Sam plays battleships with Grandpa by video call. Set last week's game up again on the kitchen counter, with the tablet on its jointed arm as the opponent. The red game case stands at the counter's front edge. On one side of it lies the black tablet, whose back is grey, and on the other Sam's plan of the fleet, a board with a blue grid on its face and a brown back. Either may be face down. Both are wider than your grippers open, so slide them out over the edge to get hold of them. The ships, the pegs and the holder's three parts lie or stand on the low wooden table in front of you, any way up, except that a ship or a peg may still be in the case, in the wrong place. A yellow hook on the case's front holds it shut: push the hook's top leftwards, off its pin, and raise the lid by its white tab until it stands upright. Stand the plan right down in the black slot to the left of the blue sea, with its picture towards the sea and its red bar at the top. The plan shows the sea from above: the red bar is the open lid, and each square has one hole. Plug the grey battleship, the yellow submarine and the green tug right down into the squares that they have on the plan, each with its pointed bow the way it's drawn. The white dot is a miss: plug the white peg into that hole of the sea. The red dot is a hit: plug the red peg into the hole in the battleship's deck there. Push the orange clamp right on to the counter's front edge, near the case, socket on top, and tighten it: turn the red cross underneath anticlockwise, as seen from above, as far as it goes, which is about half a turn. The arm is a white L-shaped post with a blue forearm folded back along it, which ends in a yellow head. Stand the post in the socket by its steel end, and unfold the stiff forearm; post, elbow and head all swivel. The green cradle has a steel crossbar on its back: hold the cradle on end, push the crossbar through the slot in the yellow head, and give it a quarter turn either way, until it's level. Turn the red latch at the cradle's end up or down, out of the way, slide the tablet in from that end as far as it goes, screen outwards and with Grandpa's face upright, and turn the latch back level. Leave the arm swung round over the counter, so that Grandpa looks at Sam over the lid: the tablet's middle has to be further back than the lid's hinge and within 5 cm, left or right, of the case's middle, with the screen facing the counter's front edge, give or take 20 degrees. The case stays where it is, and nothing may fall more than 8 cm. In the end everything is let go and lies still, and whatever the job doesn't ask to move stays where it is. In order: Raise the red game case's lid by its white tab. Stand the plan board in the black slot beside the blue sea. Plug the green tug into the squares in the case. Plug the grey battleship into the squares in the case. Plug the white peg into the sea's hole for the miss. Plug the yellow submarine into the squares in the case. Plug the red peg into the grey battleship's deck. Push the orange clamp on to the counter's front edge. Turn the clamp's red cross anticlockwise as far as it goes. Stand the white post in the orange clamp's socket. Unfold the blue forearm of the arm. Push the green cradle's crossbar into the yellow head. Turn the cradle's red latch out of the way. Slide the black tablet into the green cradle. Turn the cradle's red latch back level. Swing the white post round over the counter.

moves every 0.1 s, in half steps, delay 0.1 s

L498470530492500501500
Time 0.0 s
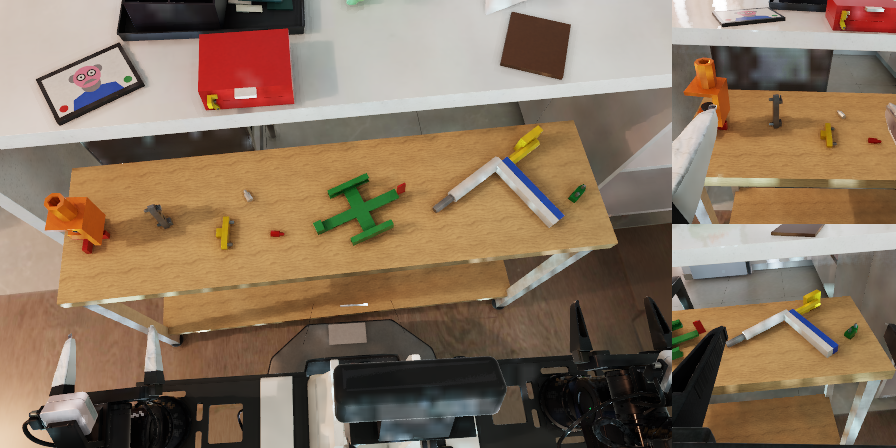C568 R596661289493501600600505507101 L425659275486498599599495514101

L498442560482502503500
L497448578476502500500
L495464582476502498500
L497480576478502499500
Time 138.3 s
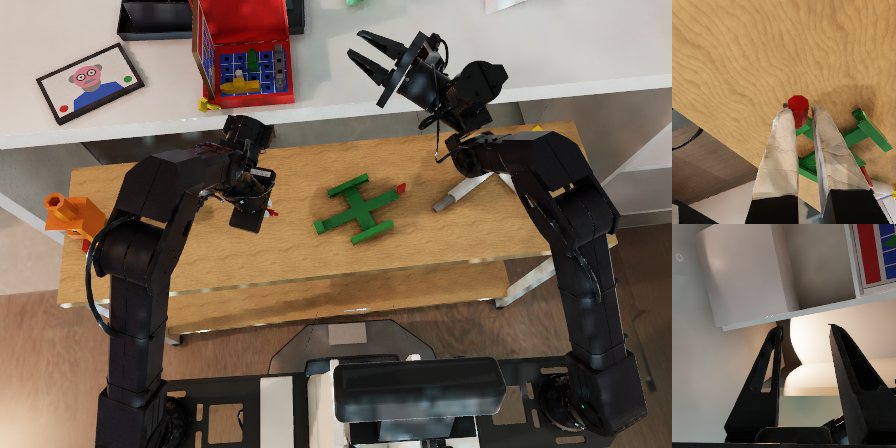C568 R506637379415475545461589476031 L468707340519597514528481594012

L502456526529524512490
L500458526529524512490
L500458528527524514490
L500456530527522516490
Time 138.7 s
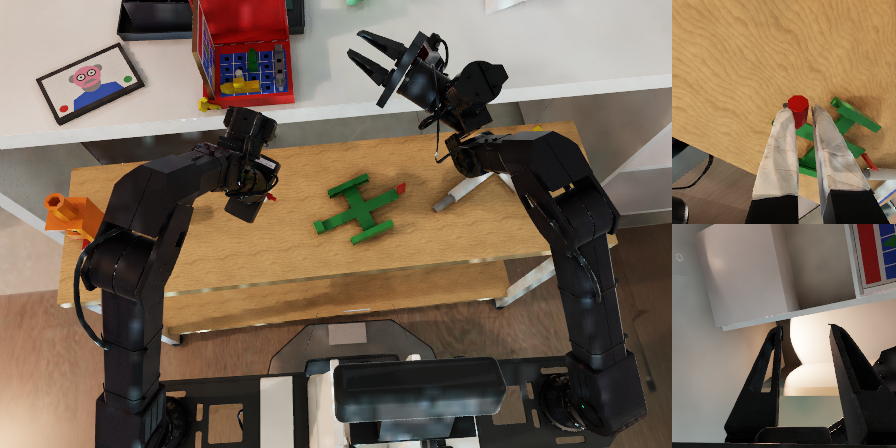C568 R506637379415475545461589476031 L467699346513594530545467583012

L502456530529522516490
L504454530529522516490
L502454528529520516490
L502454530529520516490
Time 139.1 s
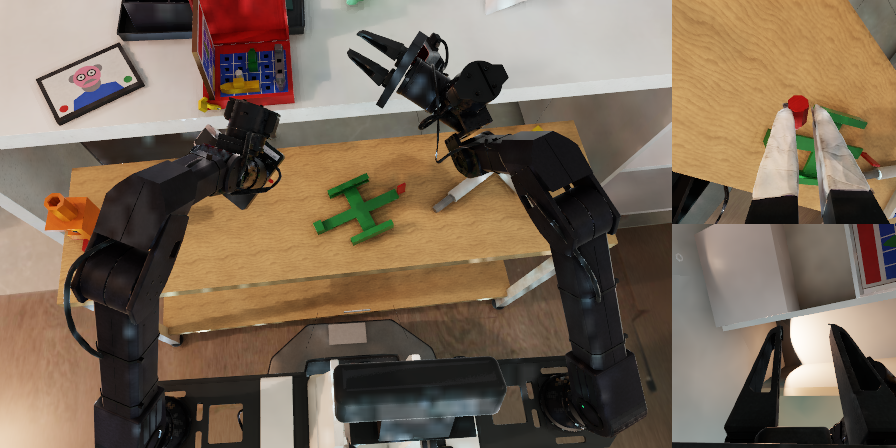C568 R506637379415475545461589476031 L467691352508589546562460568012

L502454530529518518490
L504452530529516518490
L506450530529518520490
L506448532529516520490
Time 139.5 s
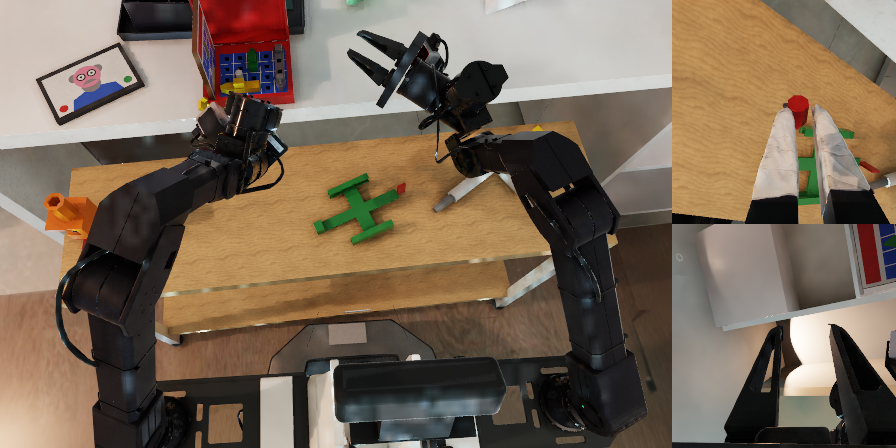C568 R506637379415475545461589476031 L467683358503579561575458551012

L506448532529514520490
L508448533529514522490
L508448535529512522490
L510448537529512522490
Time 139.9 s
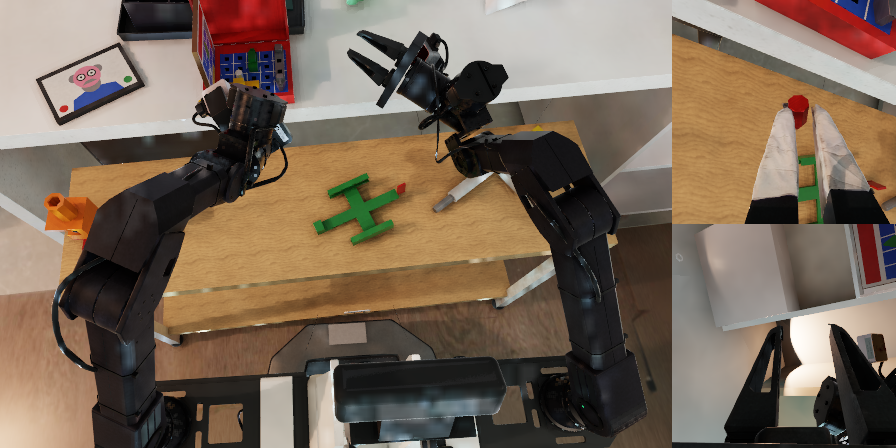C568 R506637379415475545461589476031 L467673365498566575586463535012

L512448537529510522490
L513450543528510524490
L515452545528510526490
L515462551526508526490
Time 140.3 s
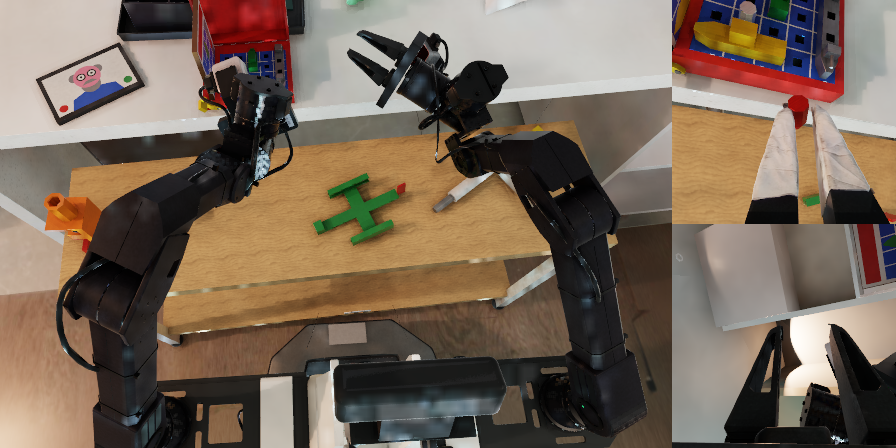C568 R506637379415475545461589476031 L469663372494550587594474521012

L516468555524506526490
L518482557520506525490
L517496553515506521490
L513504545509504517490
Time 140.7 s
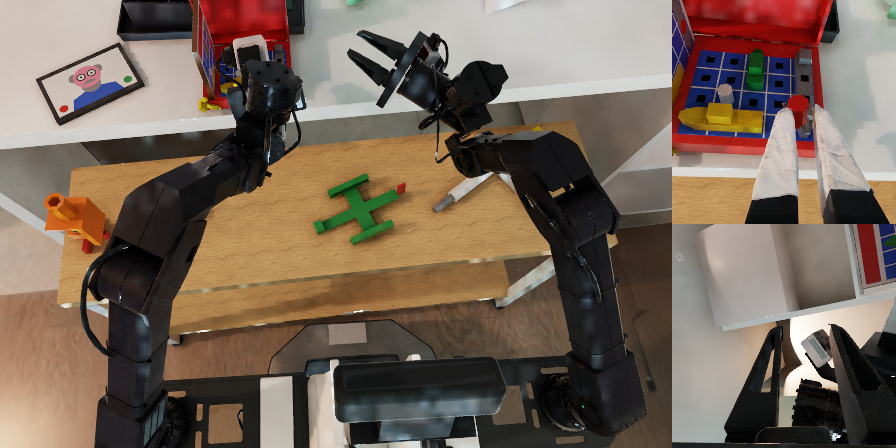C568 R506637379415475545461589476031 L471657383491535593598489514012

L510504537507502513490
L506506526505502508490
L505512516504502504490
L503512512504502502490
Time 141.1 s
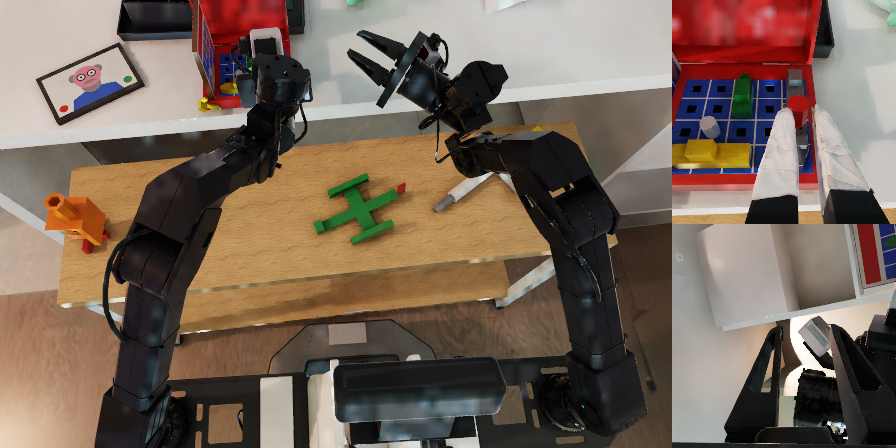C568 R506637379415475545461589476031 L473658389490530595599497511012

L501512510504500504490
L501512510
L501514510502500504490
L501512510
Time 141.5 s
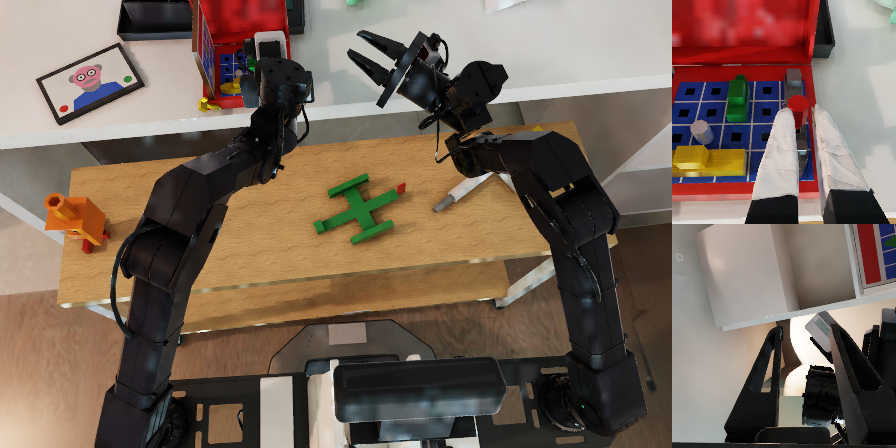C568 R506637379415475545461589476031 L474661391490528595599499511012

L500504506
hold
L500496502
L500496502
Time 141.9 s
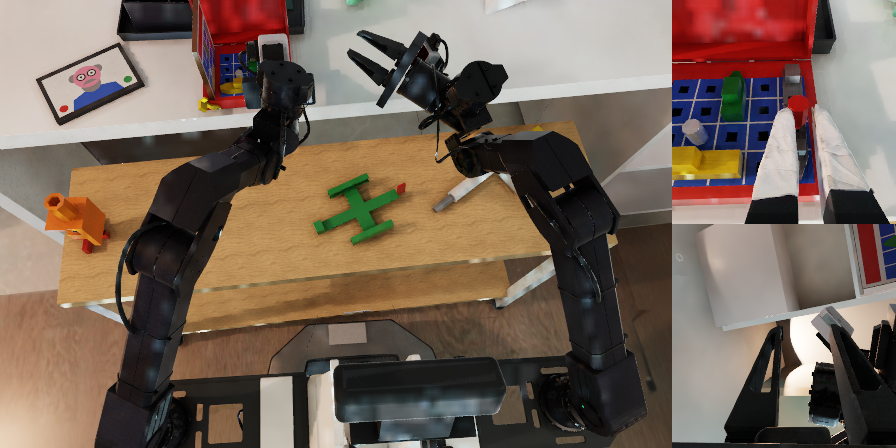C568 R506637379415475545461589476031 L474663391490529595599500511012

L500496502
hold
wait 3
L498504500
L496512500
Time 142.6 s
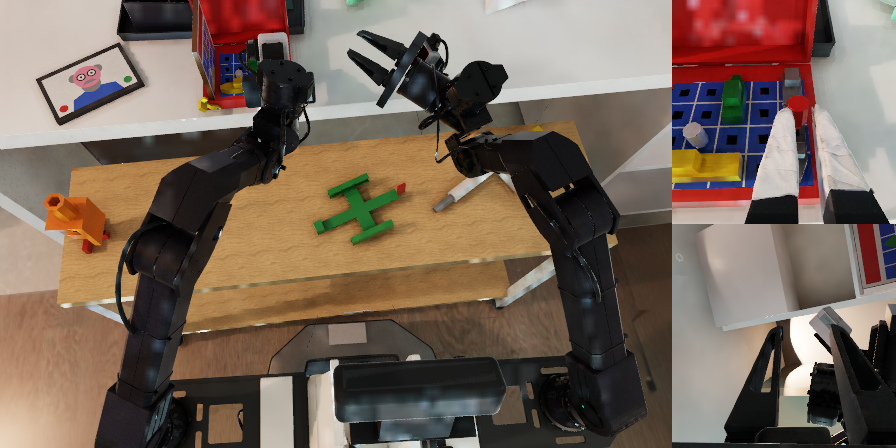C568 R506637379415475545461589476031 L474662392490528596599499511012

L498510500
L498516498
L500518498
L500514498
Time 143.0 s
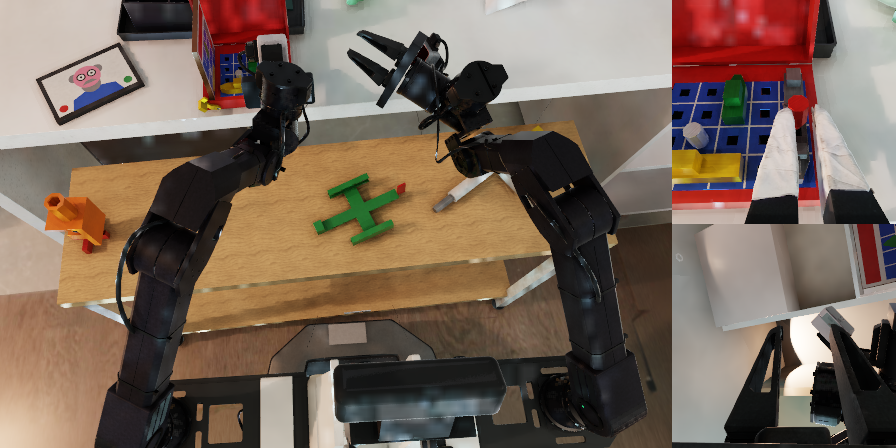C568 R506637379415475545461589476031 L474663392490527596599499511012

L500510498
L500504498
L502504498
L500504500
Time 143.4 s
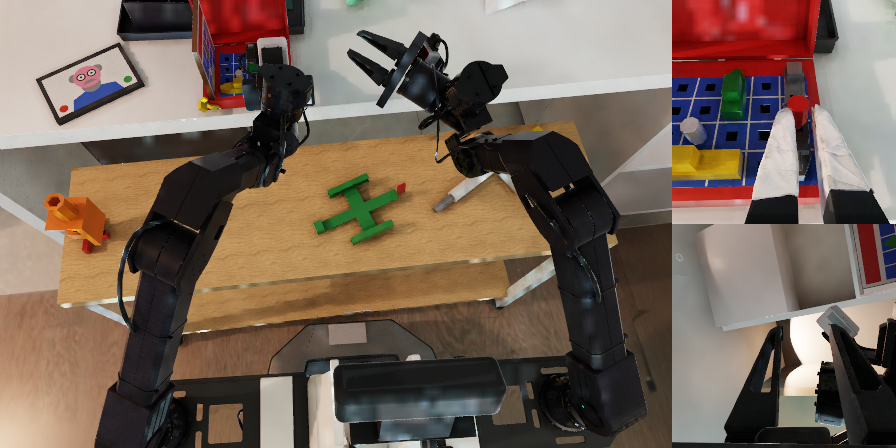C568 R506637379415475545461589476031 L474664392490527596599499511012

L500504500
hold
L500508500
L500512500
L502518500
L500520500
L500514500500502500515
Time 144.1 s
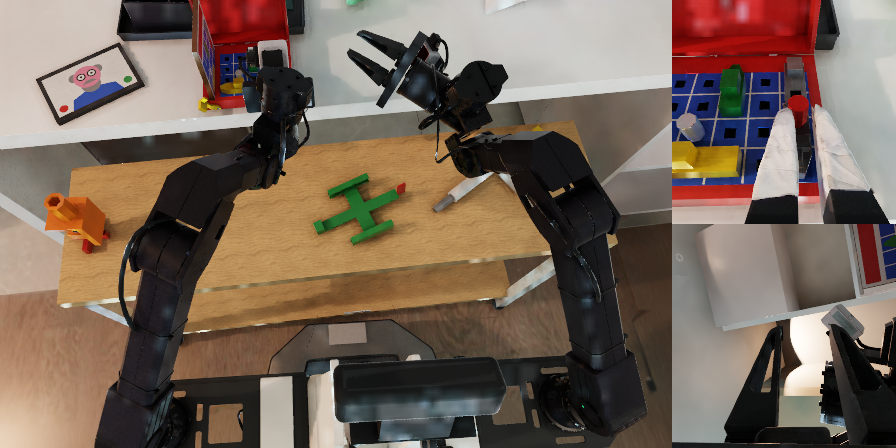C568 R506637379415475545461589476031 L474666392490527596599499511012

L500508498500502500515
L500508498498500502512
hold
hold
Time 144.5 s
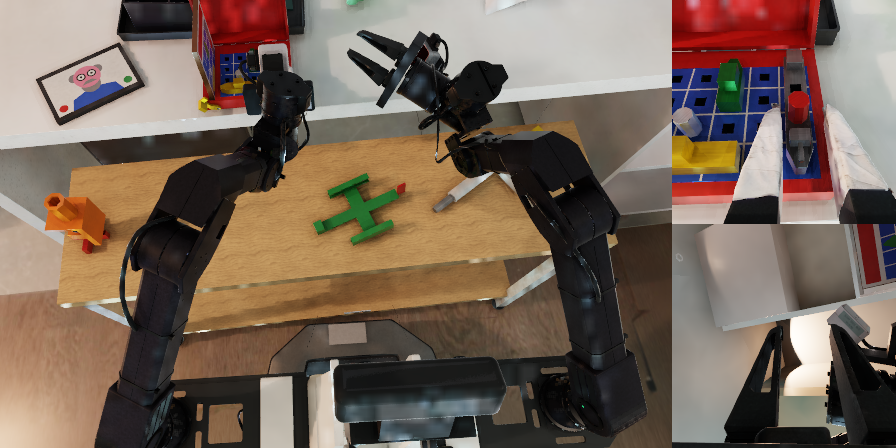C568 R506637379415475545461589476031 L474667392490527596599499510025

hold
hold
L503488484
L504474468
L507466456
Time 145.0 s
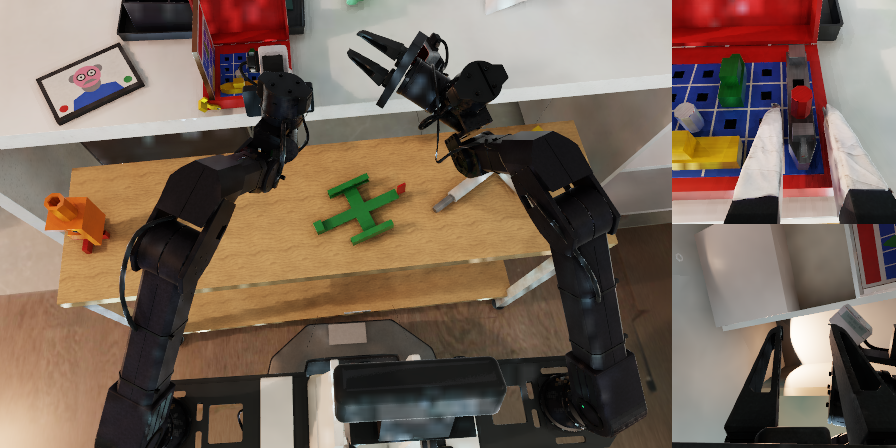C568 R506637379415475545461589476031 L473667390489528595599501511025

L509456454
L506472470
L503486486
L498496496
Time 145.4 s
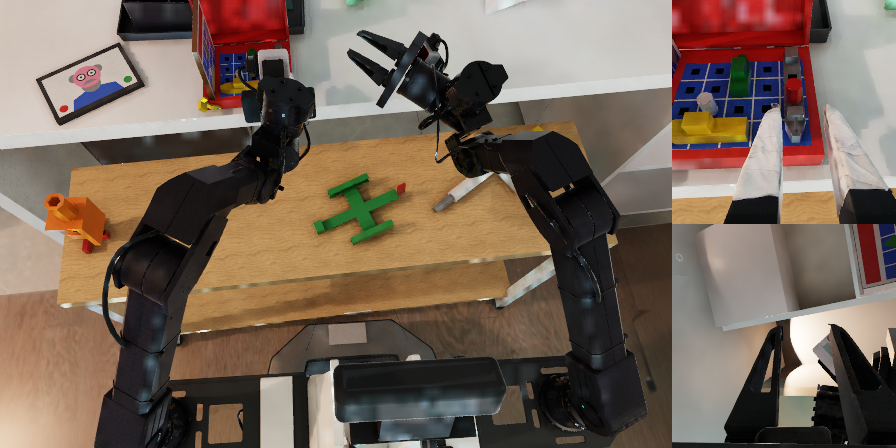C568 R506637379415475545461589476031 L475661384490527596599500510025

hold
hold
hold
hold
L475506486498494498532
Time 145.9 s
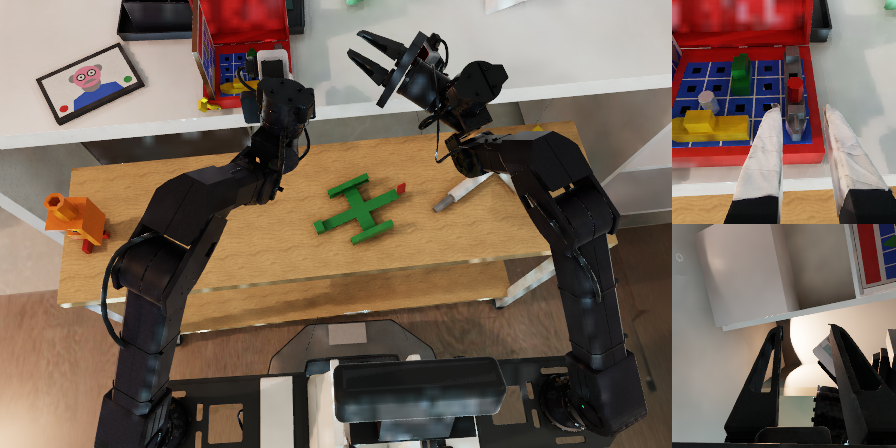C568 R506637379415475545461589476031 L474661383490527596599500510025

L450514471494488496532
L432518461492484497520
L450504475496490498500
L454504475496490498500
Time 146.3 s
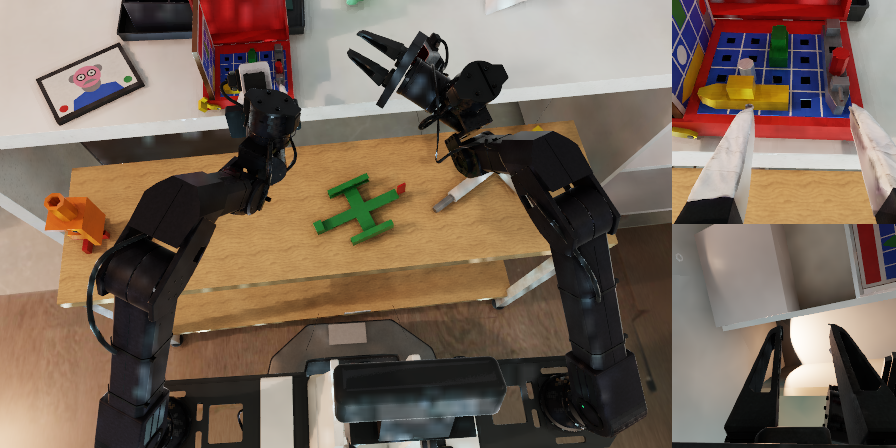C568 R506637379415475545461589476031 L466665378484532593598499518057

L444510468496488496500
L432514461494484498500
L450508473496488498500
L454508473496490498500
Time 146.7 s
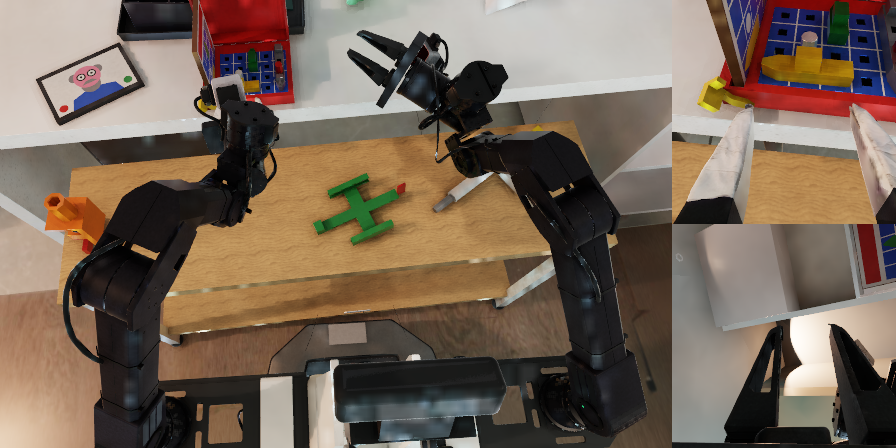C568 R506637379415475545461589476031 L456667372477535591597498526057

L446510468494488498500
L432516461492484497500
L452508473496488498500
L452510473496490498500
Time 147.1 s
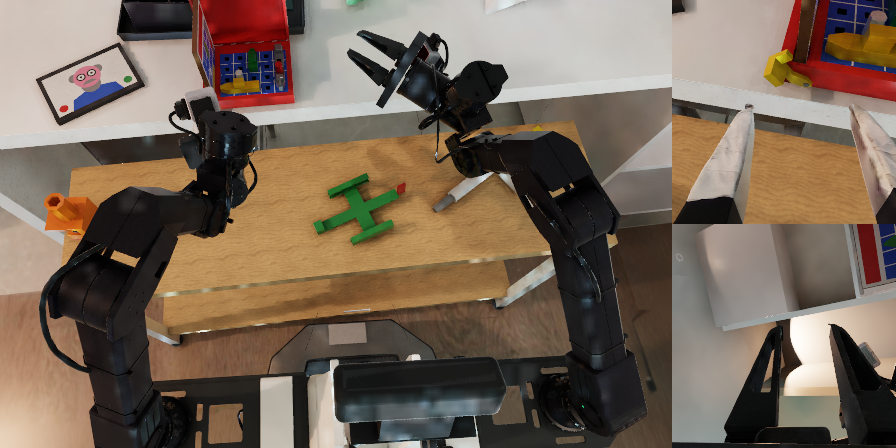C568 R506637379415475545461589476031 L446670366470539587594498534057

L446512468496488496500
L432516461494484496500
L454508473496490498500
L454508473496490498500
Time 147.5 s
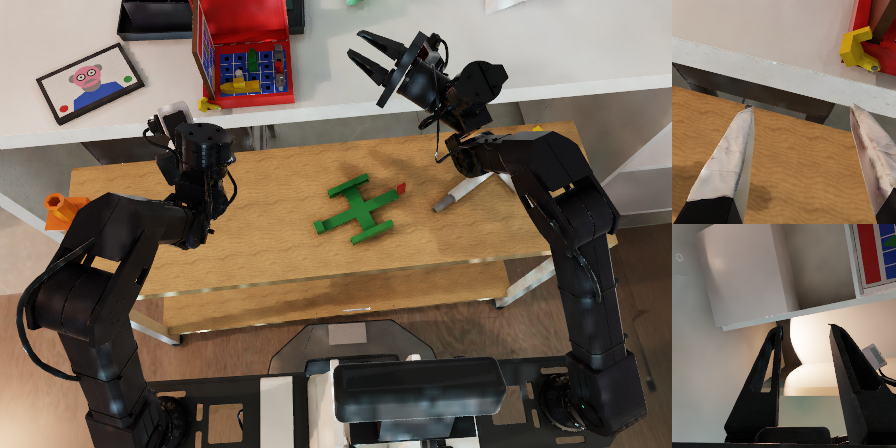C568 R506637379415475545461589476031 L436673360464543583591497541057

L444510468494488498500
L432516461492484497500
L452510473496488498500
L454510473496490498500
